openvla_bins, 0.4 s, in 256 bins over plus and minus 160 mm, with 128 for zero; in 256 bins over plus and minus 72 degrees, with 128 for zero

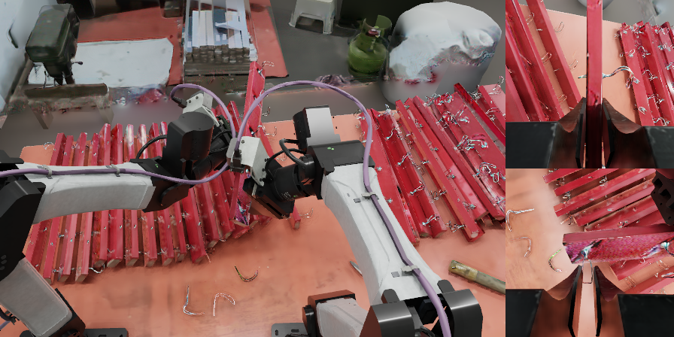R 2 70 699, -75 24 62, 21 -80 57, 12. L -15 -49 792, 46 -46 76, 75 -24 -61, 15. Camera 764, 0 -63 -78

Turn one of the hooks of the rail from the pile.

129 128 129 106 136 146 20 128 129 127 128 128 128 0
